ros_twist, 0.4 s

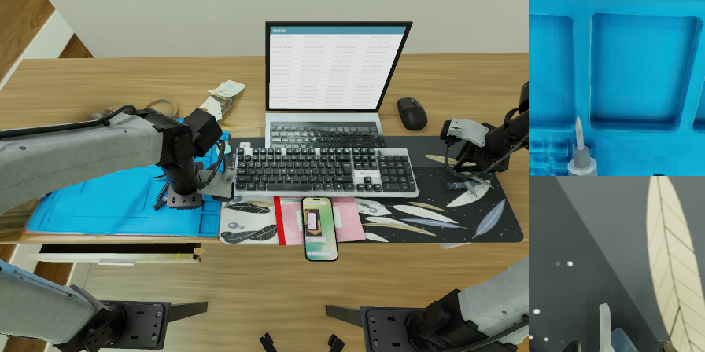R 356 -476 39, 7 8 -99, 88 -47 2, 29. L 257 175 24, -3 11 -99, -100 -8 2, 32. Camera 56 -5 551, 45 2 -89, 2 -100 -1

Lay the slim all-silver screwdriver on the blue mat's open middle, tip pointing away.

right_twist: {linear: {x: -0.001, y: 0.000, z: -0.019}, angular: {x: 0.00, y: 0.00, z: 0.00}}
right_gripper: {position: 0.028}
left_twist: {linear: {x: -0.001, y: 0.000, z: -0.019}, angular: {x: 0.00, y: 0.00, z: 0.00}}
left_gripper: {position: 0.032}
